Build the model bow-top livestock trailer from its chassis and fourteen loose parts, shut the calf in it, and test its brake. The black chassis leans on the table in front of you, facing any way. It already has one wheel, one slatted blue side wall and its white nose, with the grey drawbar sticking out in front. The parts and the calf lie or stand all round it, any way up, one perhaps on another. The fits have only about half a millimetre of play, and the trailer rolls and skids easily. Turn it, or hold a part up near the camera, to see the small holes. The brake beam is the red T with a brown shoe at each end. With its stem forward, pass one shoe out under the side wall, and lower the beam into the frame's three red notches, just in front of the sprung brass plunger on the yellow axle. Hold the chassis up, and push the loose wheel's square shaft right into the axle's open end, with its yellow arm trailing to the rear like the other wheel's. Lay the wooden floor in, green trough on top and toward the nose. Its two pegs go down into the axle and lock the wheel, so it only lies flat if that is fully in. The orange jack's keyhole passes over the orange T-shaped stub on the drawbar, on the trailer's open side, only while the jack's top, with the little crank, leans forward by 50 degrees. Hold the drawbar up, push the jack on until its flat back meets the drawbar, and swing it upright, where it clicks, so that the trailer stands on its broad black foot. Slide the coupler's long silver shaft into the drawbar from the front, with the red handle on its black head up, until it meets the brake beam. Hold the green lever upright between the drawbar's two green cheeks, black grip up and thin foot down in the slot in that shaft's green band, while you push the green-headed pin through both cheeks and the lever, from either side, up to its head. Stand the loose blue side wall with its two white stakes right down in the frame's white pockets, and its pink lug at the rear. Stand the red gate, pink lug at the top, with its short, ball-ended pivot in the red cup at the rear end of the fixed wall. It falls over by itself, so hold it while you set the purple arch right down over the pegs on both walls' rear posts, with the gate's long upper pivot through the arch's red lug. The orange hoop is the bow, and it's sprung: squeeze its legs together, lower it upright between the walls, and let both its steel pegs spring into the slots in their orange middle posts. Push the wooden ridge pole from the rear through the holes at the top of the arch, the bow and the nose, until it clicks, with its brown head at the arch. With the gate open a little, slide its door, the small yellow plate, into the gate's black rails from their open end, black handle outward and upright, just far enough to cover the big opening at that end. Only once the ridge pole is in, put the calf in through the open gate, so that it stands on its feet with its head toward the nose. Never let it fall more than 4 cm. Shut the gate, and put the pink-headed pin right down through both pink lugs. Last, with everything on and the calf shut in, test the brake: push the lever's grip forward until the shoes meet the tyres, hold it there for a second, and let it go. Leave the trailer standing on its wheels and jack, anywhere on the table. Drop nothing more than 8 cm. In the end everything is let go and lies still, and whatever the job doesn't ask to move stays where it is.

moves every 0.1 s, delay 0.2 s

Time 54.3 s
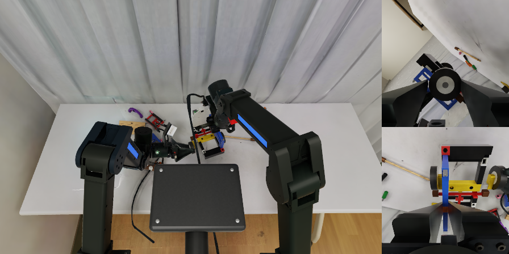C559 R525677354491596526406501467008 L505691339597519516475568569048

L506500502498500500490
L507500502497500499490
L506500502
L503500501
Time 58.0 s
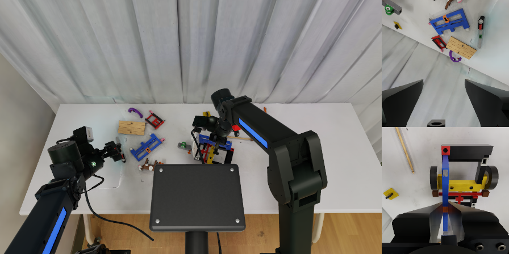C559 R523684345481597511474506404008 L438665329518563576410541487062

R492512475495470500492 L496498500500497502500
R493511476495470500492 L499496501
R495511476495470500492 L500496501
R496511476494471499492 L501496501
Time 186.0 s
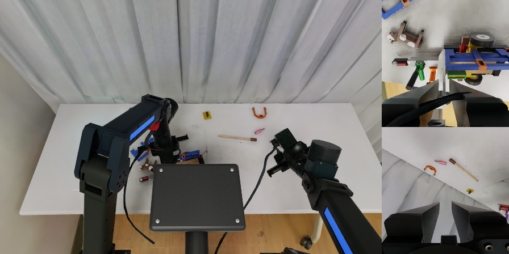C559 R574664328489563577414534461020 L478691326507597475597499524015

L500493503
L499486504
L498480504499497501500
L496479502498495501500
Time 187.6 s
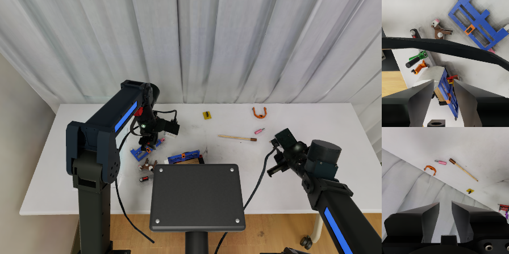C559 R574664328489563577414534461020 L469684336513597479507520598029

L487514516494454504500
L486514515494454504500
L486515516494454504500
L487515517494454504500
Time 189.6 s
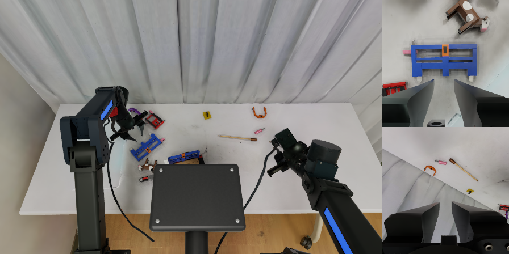C559 R574664328489563577414534461020 L449705357525596489424513436029

L499504502
L499504502
L500503501
hold
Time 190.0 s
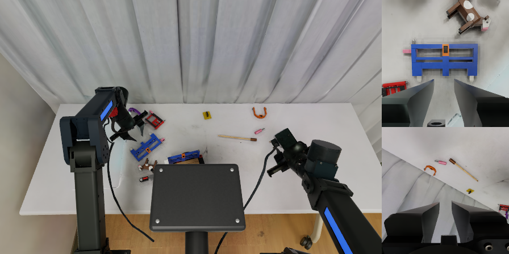C559 R574664328489563577414534461020 L449705357526596489424513436029

hold
hold
L501508500
L502514499
L502512499
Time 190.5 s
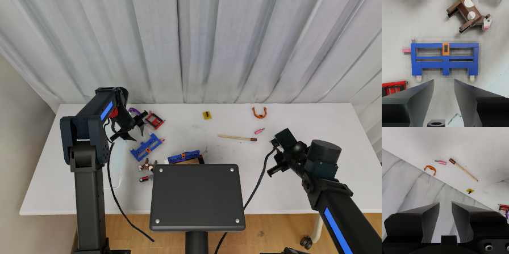C559 R574664328489563577414534461020 L449706357526596490425513436029

L503510500
L503509500
L503510499
L503507500
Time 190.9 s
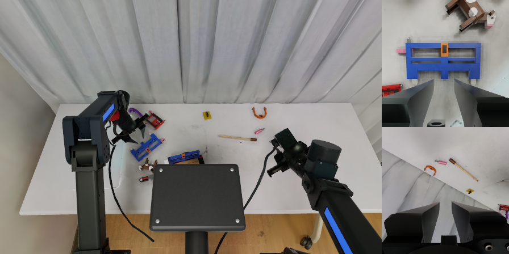C559 R574664328489563577414534461020 L449710357526596489425513435029

L503506500
L503507500
L503507499
L503506500
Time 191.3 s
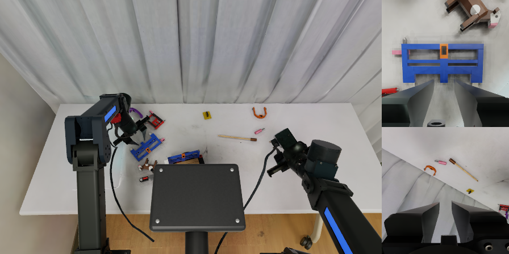C559 R574664328489563577414534461020 L449713357526596489425513435029

L503506500
L503504500500500500471
L503501500500500500471
L502500500500500500485
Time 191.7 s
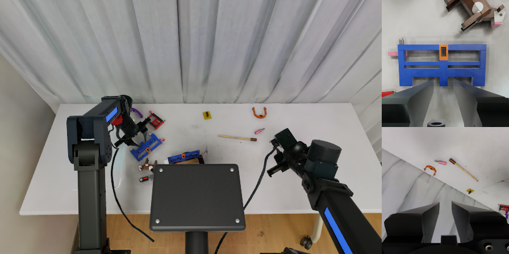C559 R574664328489563577414534461020 L450716356526596489425513435022

L501500500500501500489
L501499500500501500489
L502499500500501500489
hold
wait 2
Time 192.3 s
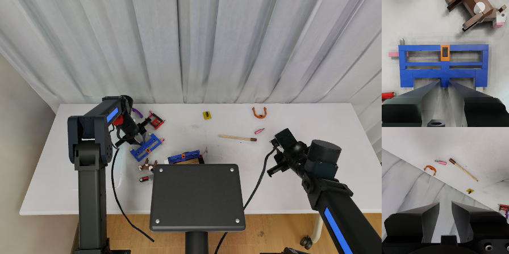C559 R574664328489563577414534461020 L451716356526596489425513435012

hold
R499500496501497497505 L499493500
R497500492501494495505 L499486500
R495500488502490492500 L501477499501500500490
R493501486502487490500 L502468501503501499490
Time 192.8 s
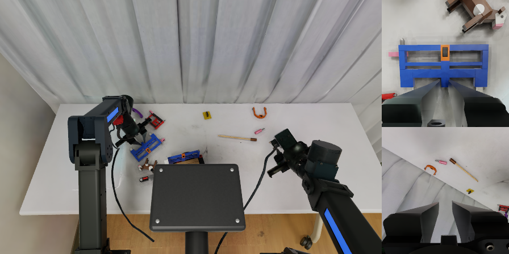C559 R574663327489562577416536460023 L451715356526596488424512436012

R489501484503481485500 L514461501508505495490
R485500483504477481500 L526458499511509491490
R480500483506472476500 L542453499515512487490
R476500483508468474500 L552450500517514485490
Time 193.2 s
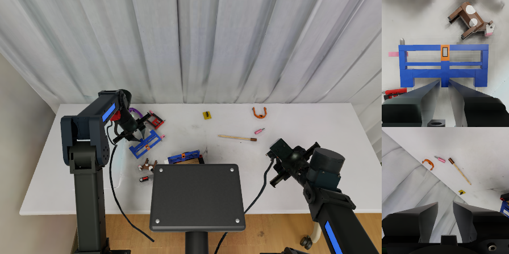C559 R572662322485561578431550448024 L453704355528596492423517439012

R472500486509467473500 L559451499517514484490
R470499489510467472500 L562453499516514485490
R469498494511468472500 L564456498515514485490
R469498498512468472500 L565458498515515485490
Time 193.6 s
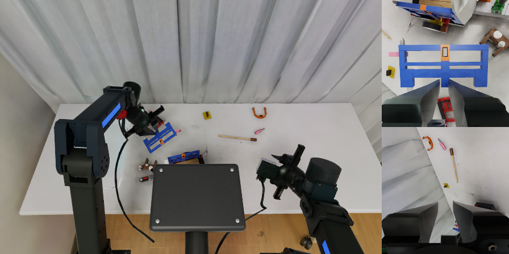C559 R563661317475558578474573437024 L473686354543590504419540458012

R469498503513469472500 L567462497515515484490
R471497507515469472500 L569464497516516483490
R473497512516470472500 L567469498516517482490
R474495516517470472500 L563473498516517482490
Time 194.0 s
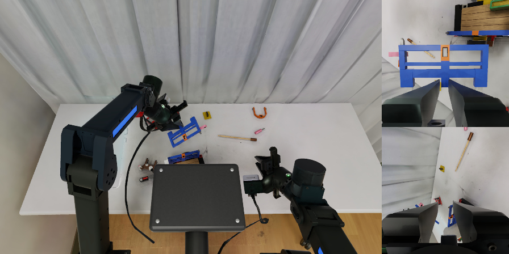C559 R550660316463556574525583450024 L498673353559580509421559482012

R475495520519470472500 L551482500515516484490
R477496522520471473500 L541490500513515485490
R481496522519473476500 L528497501511512488490
R484496522517476479500 L521498501509510490490
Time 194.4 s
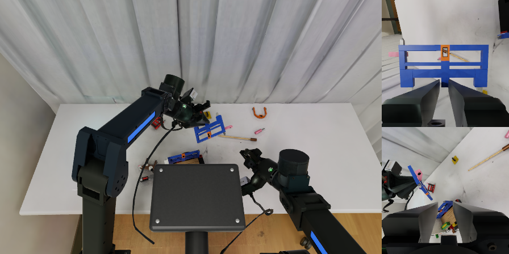C559 R540660322454554570565574485024 L519666351574566508433574509012

R489497519514480484500 L515499502508508491490
R492498515511484487500 L511500501506507493490
R494500512508489491500 L507498501505504495490
R494503511505493494500 L505496501503503496490
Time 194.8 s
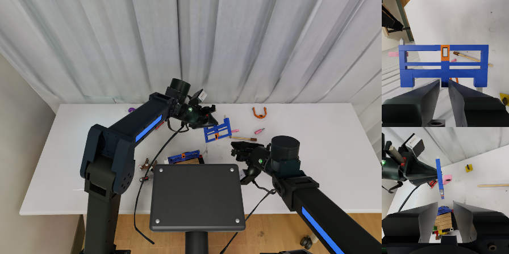C559 R534659329447552567580556519024 L526667351581559504442579522012

R494505509502497497500 L504494501503502497490
R494505507 L503494501502502497490
R497503504 L503495501502501497490
R499502501 L503494501502501497490
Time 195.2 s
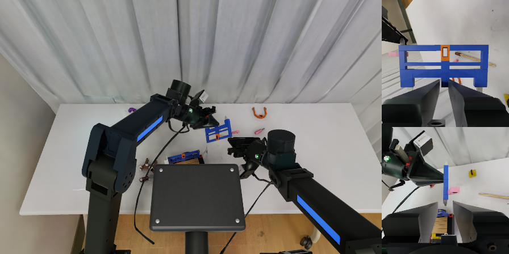C559 R532660333445552566582550529024 L527668351582557504444579524012

L502495501
L501496501
L501497501
L500498501
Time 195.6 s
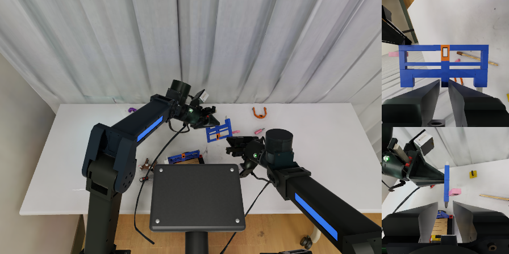C559 R532660334445551566582549530024 L527667351583556504445580525012

hold
hold
hold
hold
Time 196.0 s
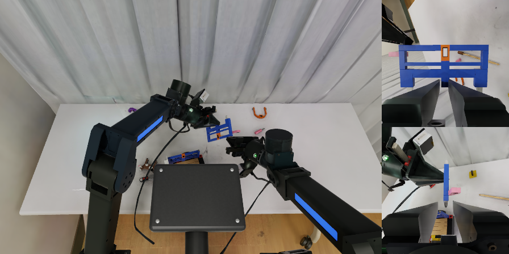C559 R532660334445552566582549529024 L527667351583555504446580526012

R497505503
R494508506
R494508507
R495504507
R495502508
R496501508
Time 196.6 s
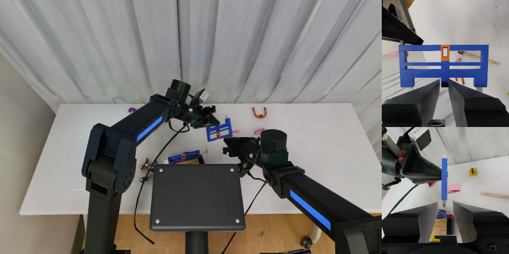C559 R530664335445553565582550529024 L527667351583555504446580526012

R497501506
R497501506
R496502507
R497501505
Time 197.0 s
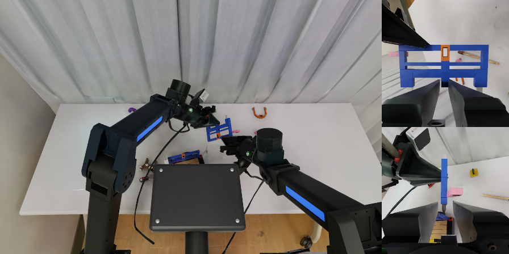C559 R528665337445552565582549529024 L527667351583555504446580526012

R499499503500501501475
R500498502500501501475
R500498501500500500488
R501499501500500500493
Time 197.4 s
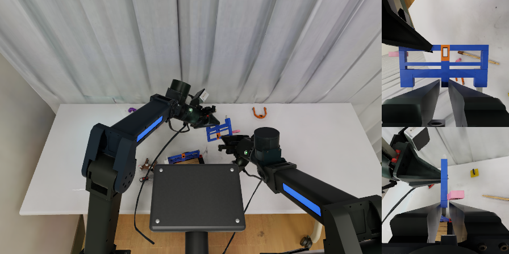C559 R527666338445552565582550529010 L527667351583555504446580526012

R501499501500501500493
R500499501500500500493
hold
hold
hold
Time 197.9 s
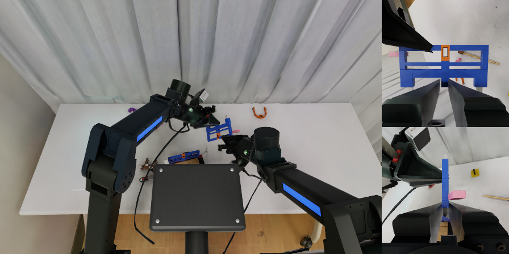C559 R527666338445552565582550529008 L527667351583555504446580526012

hold
L501500499500500501514
L501500499500500501509
L500500499500500500506
hold
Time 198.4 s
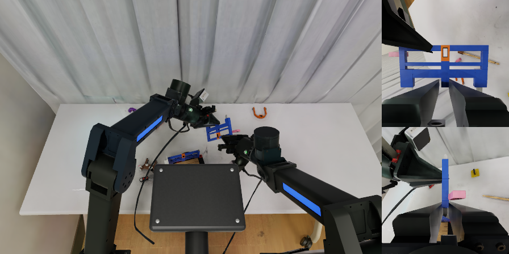C559 R527665338445552565582550528008 L527667351583555504446580526017

hold
hold
hold
hold
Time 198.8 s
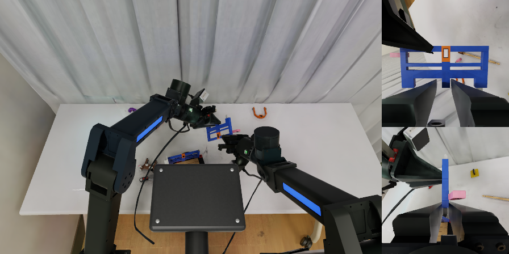C559 R527665338446553565582550528008 L527666351583555504446580526020

L495497500
L489494500
L485491500
L484490501
R499496499497500502492 L485490500
R498492498493500504492 L486491499
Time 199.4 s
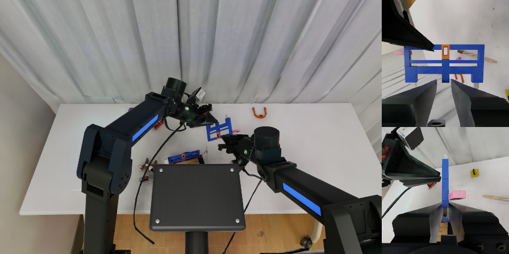C559 R527665338445552565582550528008 L523664351583555504446580526020

R496491496486501508492 L482492498503497502500
R495492493482501510492 L478494497505493504500
R491494488473502514492 L466498496508487506500
R487496484466503517492 L455501496510482507500
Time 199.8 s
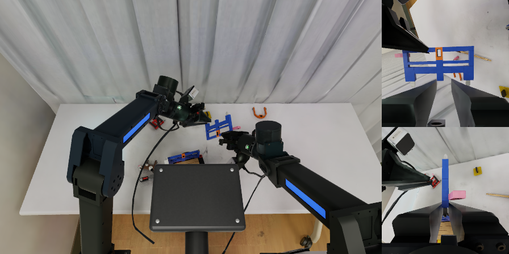C559 R526661339443555561579557523008 L517661349583556506444579525020

R482500479460505519492 L443502495510479509500
R479506476456507519492 L437502493511479509500
R477512474453508518492 L434502491510480509500
R475515473452509517492 L433503491509481508500
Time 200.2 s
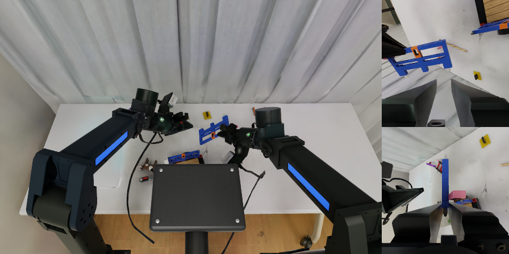C559 R522658336434563540567574493008 L499662344573562529432570520020

R476520473452510516492 L433502490509482509500
R476522474453511515492 L433502489509482509500
R477526476452512513492 L433502488508482510500
R478527477452512511492 L433502487508481510500
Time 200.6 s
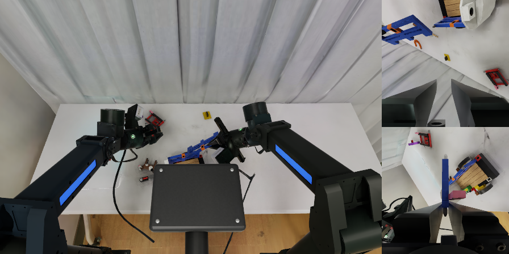C559 R514665329425565511550567445008 L474663338556566550421561509020

R482527481455512509492 L439501488507482510500
R485526483458511508492 L446500490507483509500
R489521488465509506492 L457499493506485508500
R492518490471507505492 L465499495505486508500
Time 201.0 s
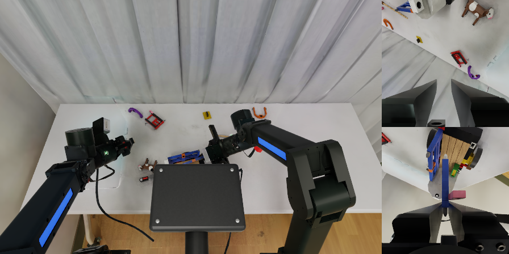C559 R508677324418557489533530411008 L450665331535566566414551493020

R493515493482504504492 L474498498504488507500
R494514494490502503492 L478498498504489505500
R495511496496501502492 L484498499503491504500
R497513496497500499492 L487498500503492503500
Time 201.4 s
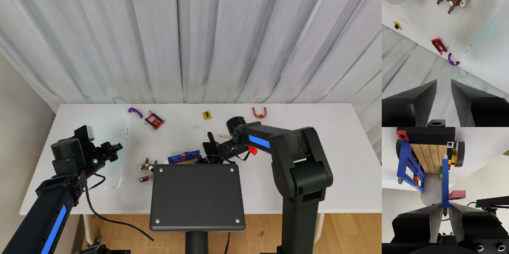C559 R505685322415549480525505403008 L439665329518565574412544482020

R499512496497500498492 L492497502502495502500
R501511495497500496492 L495497502501497501500
R502510495498500495492 L497497502
R502509495498500495492 L497498502
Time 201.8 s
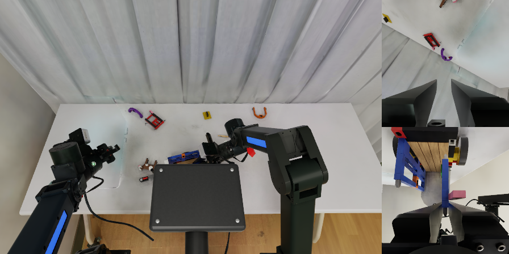C559 R503686322412544480524504403008 L435665328511565576412542477020

R502510495498499495492 L497498502
R503510495498499495492 L498498502
R503509495498499495492 L498498501
R503509495498500496492
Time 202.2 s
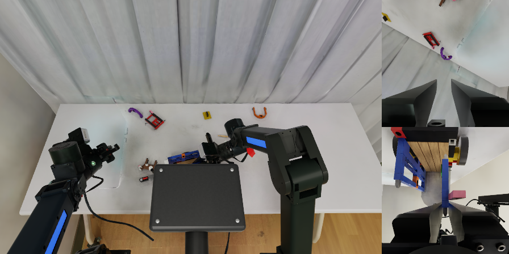C559 R503686322412544480524504403008 L435665328510564576412541477020

R503508496498500496492
R502507497498500496492
R502506497499500497492
R501504498
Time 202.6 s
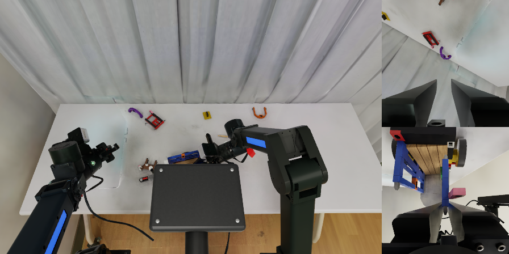C559 R504687322413545480525503403008 L435665328510564576412541476020

hold
hold
R498497500
R498496500
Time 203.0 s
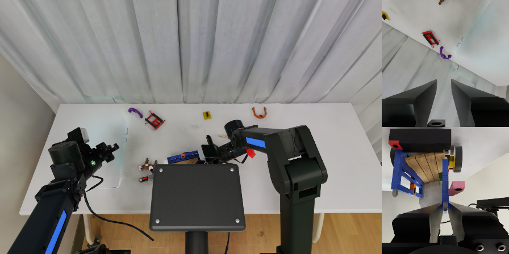C559 R504689321415549479525502403008 L435665328510564576412541476020

R498496500
R498496500
R498496501
R498496501
